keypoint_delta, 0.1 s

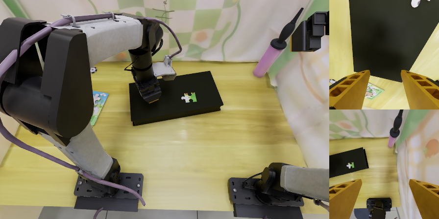R 343 256 310, 4 89 46, 100 -1 -6, 94. L -65 476 358, 2 100 4, 43 2 -90, 61. Camera 576, -1 86 51, 100 1 0

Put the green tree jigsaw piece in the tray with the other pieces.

R500500500 L537505500500499493507500506
